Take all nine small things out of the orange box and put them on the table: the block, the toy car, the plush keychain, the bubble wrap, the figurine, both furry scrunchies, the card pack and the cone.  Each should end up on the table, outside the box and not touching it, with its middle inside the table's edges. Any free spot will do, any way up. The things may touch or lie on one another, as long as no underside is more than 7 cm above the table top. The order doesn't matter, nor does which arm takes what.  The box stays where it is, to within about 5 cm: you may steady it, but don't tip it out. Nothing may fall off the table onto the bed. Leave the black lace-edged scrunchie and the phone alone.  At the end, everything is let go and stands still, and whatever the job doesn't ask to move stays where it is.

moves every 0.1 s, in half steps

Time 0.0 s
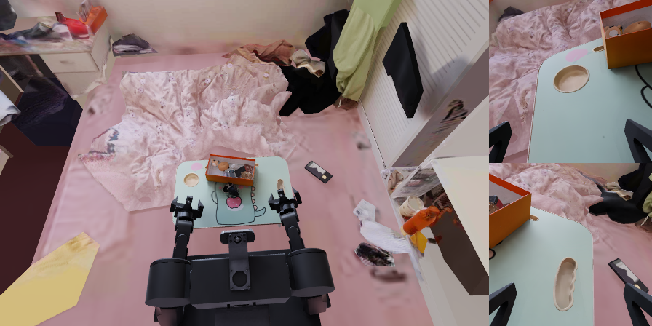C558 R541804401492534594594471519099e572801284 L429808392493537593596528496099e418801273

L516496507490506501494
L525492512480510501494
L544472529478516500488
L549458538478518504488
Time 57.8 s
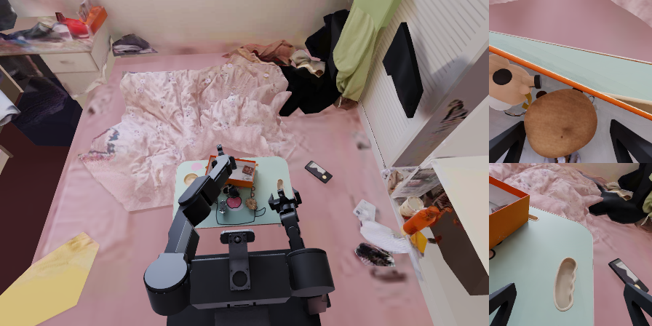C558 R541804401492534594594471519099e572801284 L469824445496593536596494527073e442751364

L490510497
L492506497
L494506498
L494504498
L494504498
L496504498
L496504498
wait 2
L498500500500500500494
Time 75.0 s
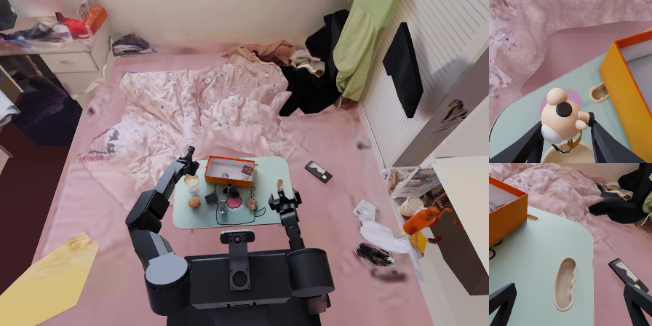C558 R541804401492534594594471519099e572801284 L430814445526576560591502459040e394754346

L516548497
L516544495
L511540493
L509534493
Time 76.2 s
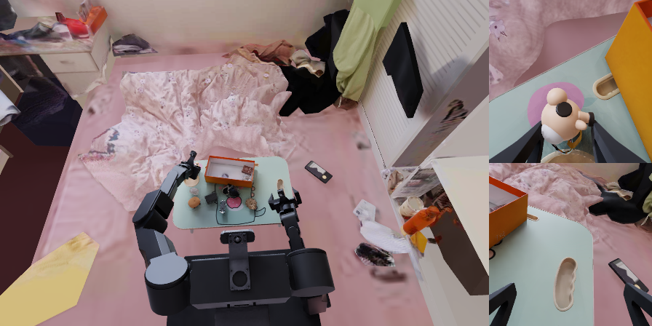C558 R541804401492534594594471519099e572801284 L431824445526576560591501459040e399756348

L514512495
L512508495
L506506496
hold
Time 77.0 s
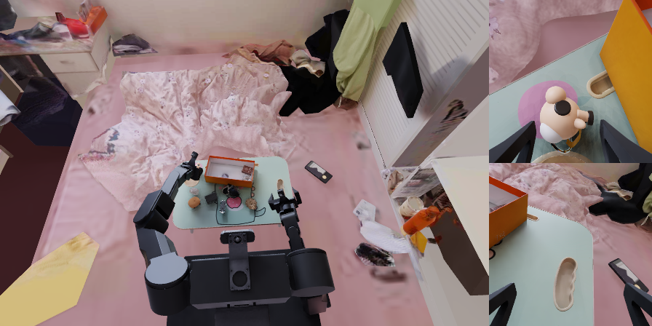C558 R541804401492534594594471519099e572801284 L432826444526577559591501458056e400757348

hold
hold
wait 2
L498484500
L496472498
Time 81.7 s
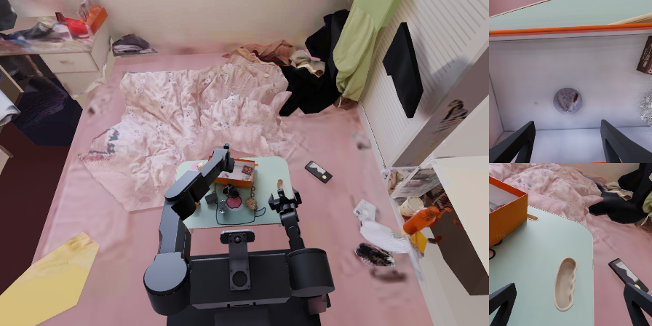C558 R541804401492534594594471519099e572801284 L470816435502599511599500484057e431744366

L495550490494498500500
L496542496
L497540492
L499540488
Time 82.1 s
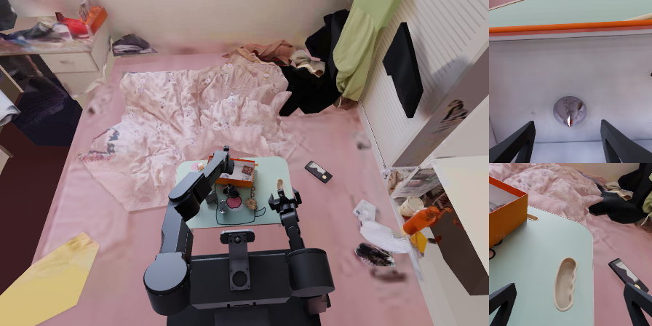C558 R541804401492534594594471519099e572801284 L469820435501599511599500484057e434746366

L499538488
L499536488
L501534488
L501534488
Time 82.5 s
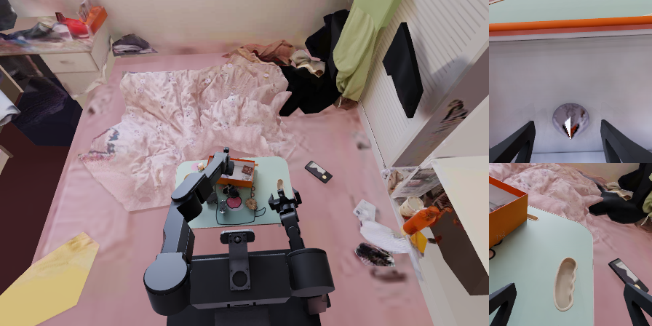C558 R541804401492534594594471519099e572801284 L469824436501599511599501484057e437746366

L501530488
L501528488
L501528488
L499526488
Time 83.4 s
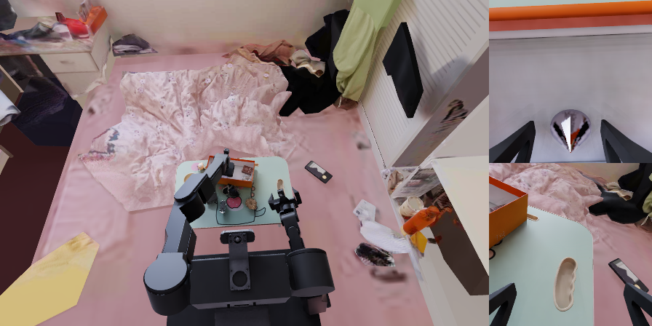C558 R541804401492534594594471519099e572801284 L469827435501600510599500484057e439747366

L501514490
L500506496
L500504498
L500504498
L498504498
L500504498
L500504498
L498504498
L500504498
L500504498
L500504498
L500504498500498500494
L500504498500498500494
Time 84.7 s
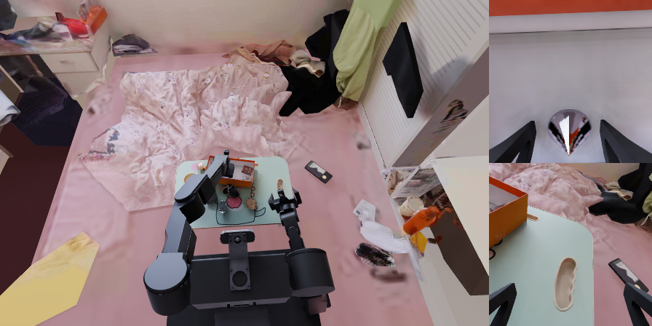C558 R541804401492534594594471519099e572801284 L469828435501600509599500485056e439748365

L500504496500500500488
L500504496498500500488
L498504496498500500488
L498504496498500502488
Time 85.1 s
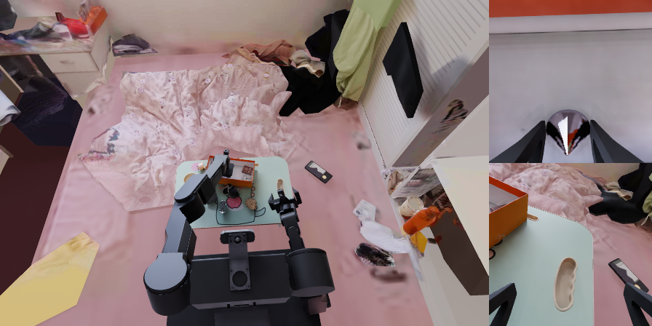C558 R541804401492534594594471519099e572801284 L469828435501600510599500485037e439748365

L500504496500500500488
L500504498500500500488
L500504496498502500494
L498504496498500502494
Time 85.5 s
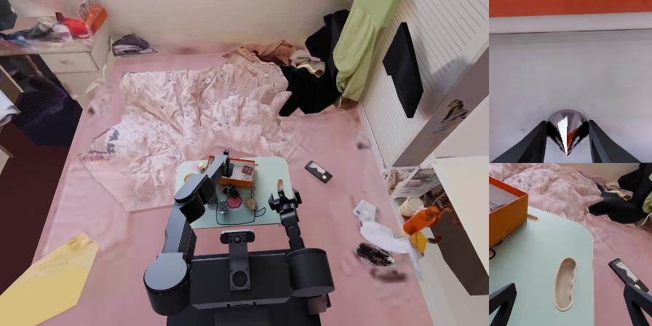C558 R541804401492534594594471519099e572801284 L469828435501600510599500485036e439748365

L500504498500500500494
L502504498500500500504
L502504496
L500504496
L502504498
L500504498
L502504496
L500504498
L502504498
L500504496
L500502496
L502504496
L500504498
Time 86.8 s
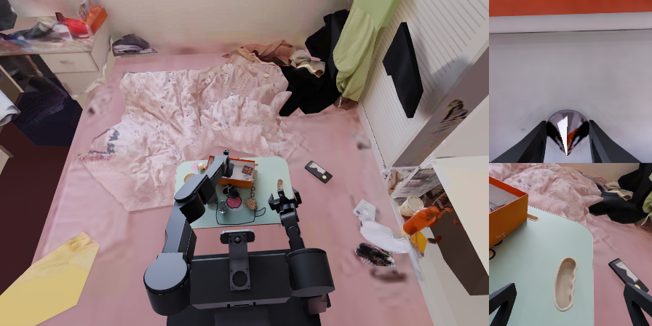C558 R541804401492534594594471519099e572801284 L469828435501600510599500486036e439748365

L498488500
L502472502
L501442510
L494410524
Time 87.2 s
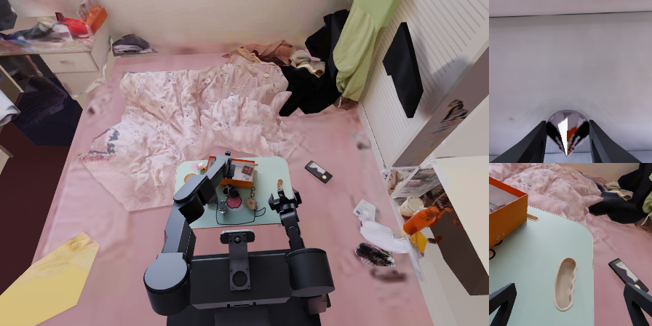C558 R541804401492534594594471519099e572801284 L471826431501600504599499486036e437748365

L491380535508502501500
L495358544512502499500
L511366513514502499500
L522390472512504499500
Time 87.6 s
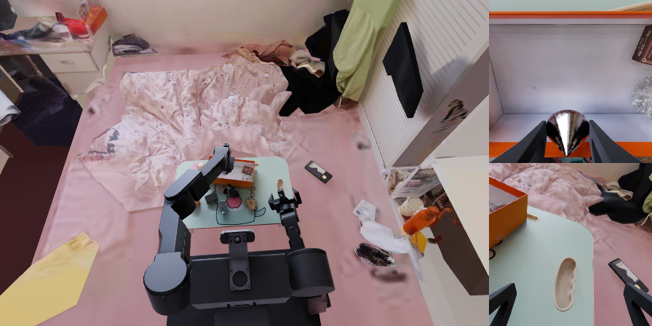C558 R541804401492534594594471519099e572801284 L471809430501600505599500489036e430743366

L530436448510510499500
L532472440508510499500
L529496432504508500500e471498492
L513490461504506500500e478480500
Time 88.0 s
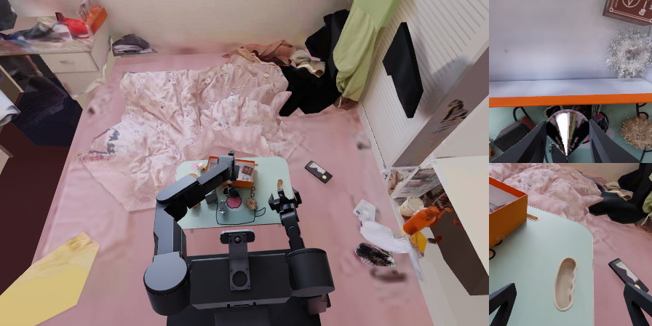C558 R541804401492534594594471519099e572801284 L478808416502600505599498485036e422746363

L504480470508506503500
L509478465508500501500
L516484445506504500500
L513490461504506500500e488478503
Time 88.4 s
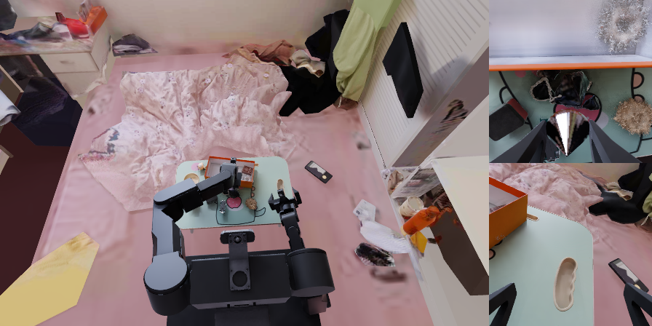C558 R541804401492534594594471519099e572801284 L481809406503600506599498486036e420746362

L513494461504506500500e490476505
L503486464510502505500
L511478457510504501500
L510482469506506500500
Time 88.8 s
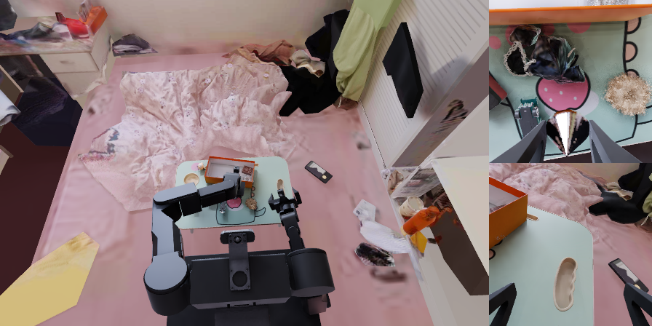C558 R541804401492534594594471519099e572801284 L484810397502600507599499486036e420747362

L508504467504506500500e498494502
L507518464e502502500
L509522457
L508530471
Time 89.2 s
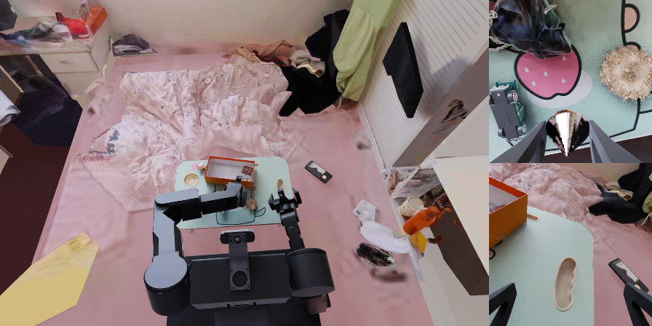C558 R541804401492534594594471519099e572801284 L487816387502600507599499484036e420751361

L503530492
L500524504
L499516512
L499510514
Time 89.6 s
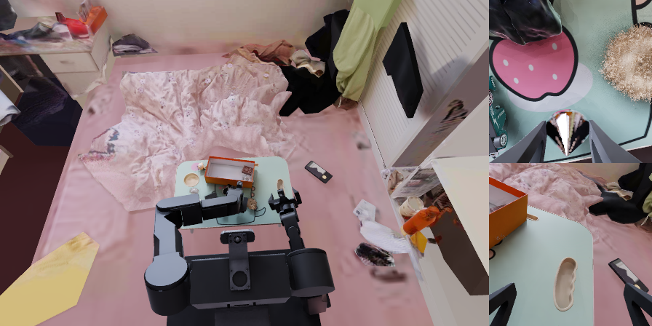C558 R541804401492534594594471519099e572801284 L487823384503600506599498484036e421756358

L499500516
L499498518
L499500520
L499502518
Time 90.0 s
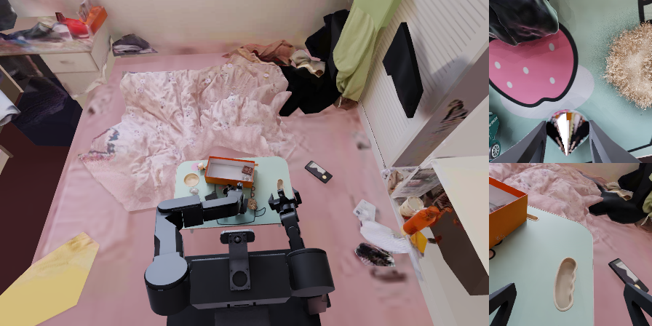C558 R541804401492534594594471519099e572801284 L487826384503600506599498483036e421758357

L499502516
L499500520
L499496520
L499492520
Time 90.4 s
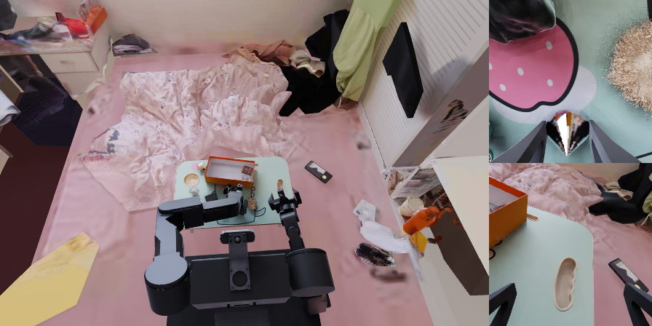C558 R541804401492534594594471519099e572801284 L487828384503600506599499483036e422759357

L499492520
L499492520
L499492520
L499492520
L499492520
L499492520
L499492520
L499492520
L499492520
L499492520
L499492520
L499492520
L499492520504500500518
L499492520504500500518
L495492520504498502513
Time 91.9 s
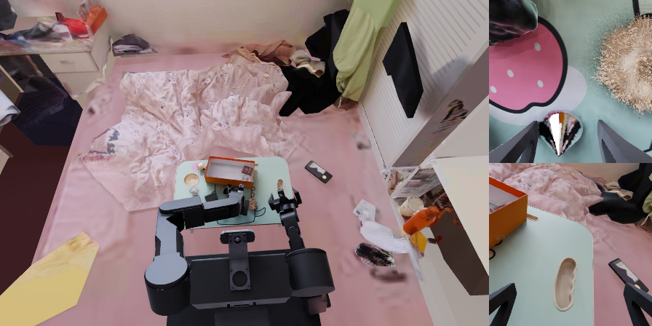C558 R541804401492534594594471519099e572801284 L489828384504600506598497481052e422759357

L486492521504496502500
L489492519504496502500
L489492519504496502500
L489492517
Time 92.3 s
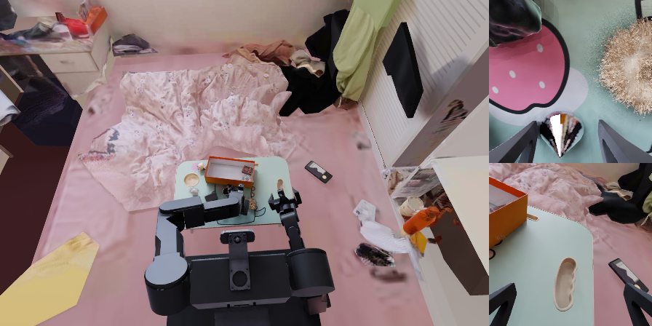C558 R541804401492534594594471519099e572801284 L489828384503600506598498482052e423759357

L491476517
L491462513
L497428520
L500402526506504496500
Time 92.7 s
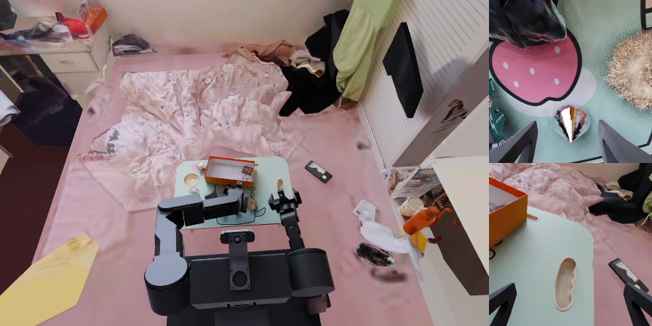C558 R541804401492534594594471519099e572801284 L487824385501600505599500486053e422756358

L508388549507506490500
L509390563503506488500
L507396595505502484500
L506406615505500484500
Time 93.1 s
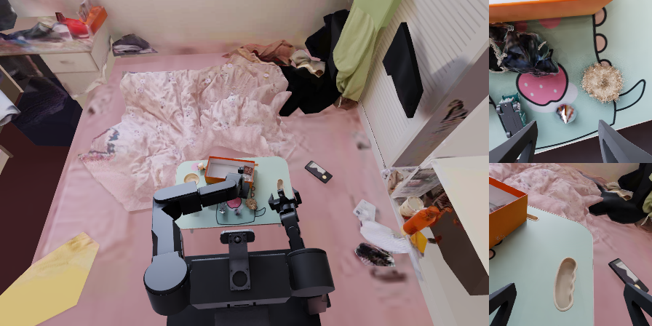C558 R541804401492534594594471519099e572801284 L490805397510599506598491480053e420744363

L500440608503496486500
L503464594503496488500
L516478579501500486500
L516478559503500490500
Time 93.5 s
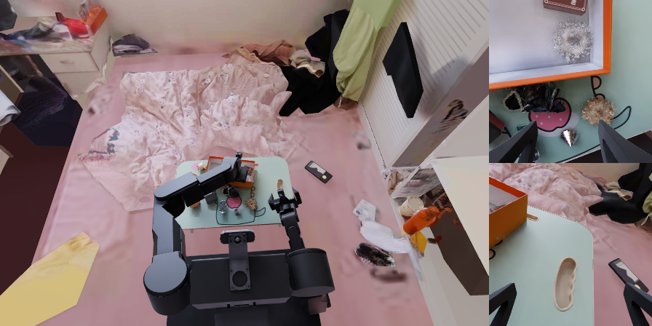C558 R541804401492534594594471519099e572801284 L490801413518598505597483481053e422740365

L510482557503496492500e523472514
L514488553503500492500e525474514
L510490555504502496500
L511494541
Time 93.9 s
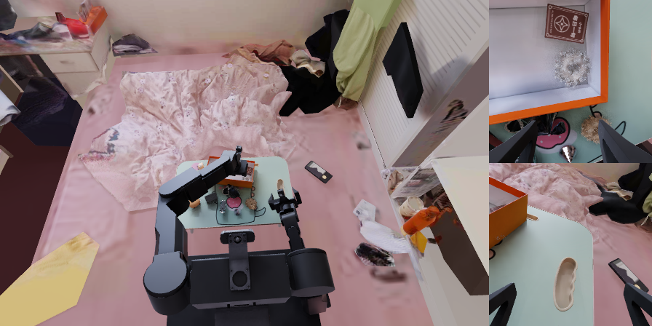C558 R541804401492534594594471519099e572801284 L491802422522597505596479481053e427738367

L509492535502500496500
L510486525
L515486517
L517490511
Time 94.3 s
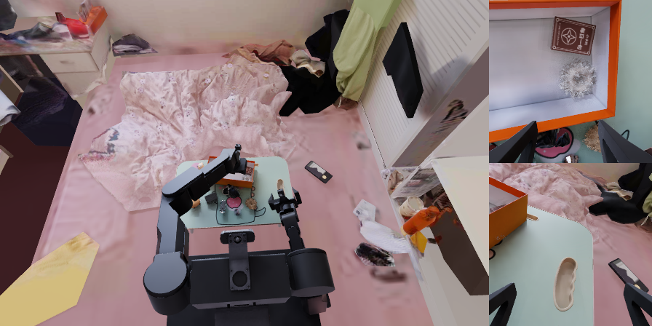C558 R541804401492534594594471519099e572801284 L490804426523597505596478482053e429739367

L519492509
L520496507
L518498507502502496500
L518498505
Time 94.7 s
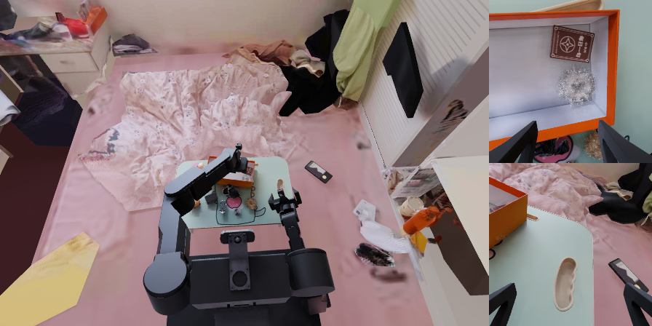C558 R541804401492534594594471519099e572801284 L491805428523597507596478482053e431739368

L516494501
L516492499
L516492497
L516492497
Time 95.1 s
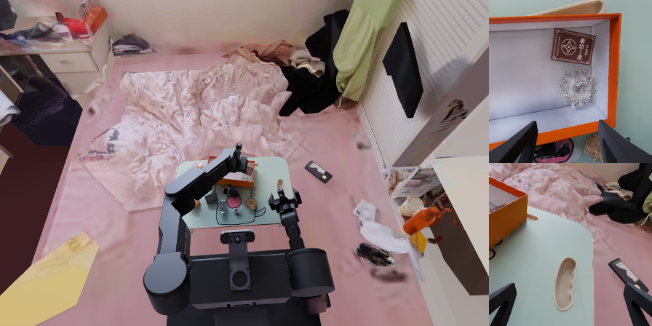C558 R541804401492534594594471519099e572801284 L491805428523597507596478482053e432739368

L518490497
L516492495
L514492497
L508494499
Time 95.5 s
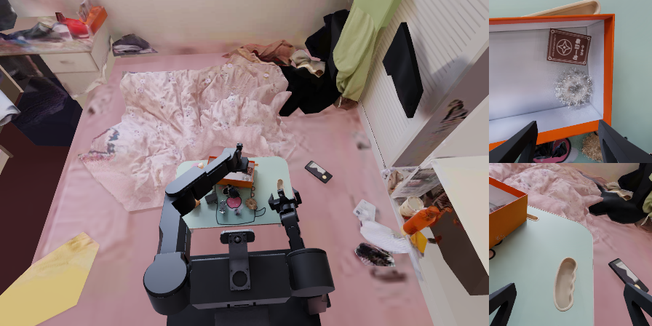C558 R541804401492534594594471519099e572801284 L493805428524597507596477481053e432739368

L506496498
L504496500
L504496500
L502496500
L502496500
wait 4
L508524503500498502500
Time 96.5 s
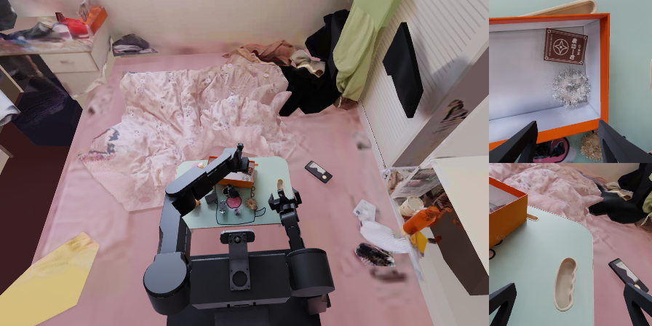C558 R541804401492534594594471519099e572801284 L493804428525597507595477481053e433739368

L514550505498496502500
L518568503496494504500
L508576499493492508500
L494554500493492508500
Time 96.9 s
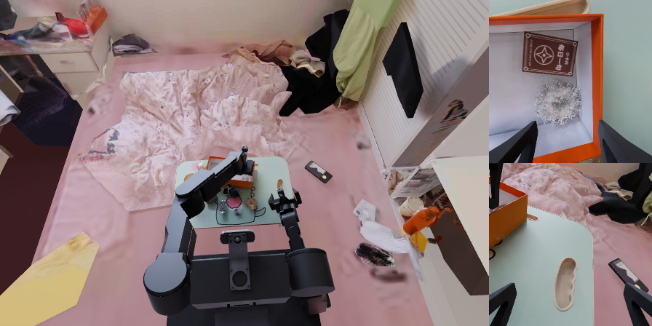C558 R541804401492534594594471519099e572801284 L499812428525597506596476482053e441742367

L490544503498494506500
L488548503500496504500
L488546495496498506500
L490540495498498506500
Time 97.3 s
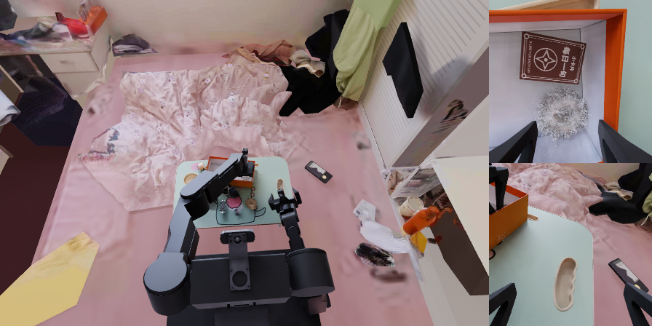C558 R541804401492534594594471519099e572801284 L500818429525597506596477484053e446744367

L492530501
L492530497
L492532493
L494532496
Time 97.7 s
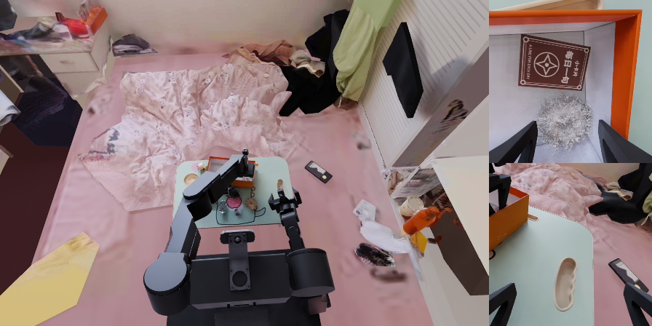C558 R541804401492534594594471519099e572801284 L500820430525597507596477484053e448744367

L492528495
L492526495
L492526495
L492524493
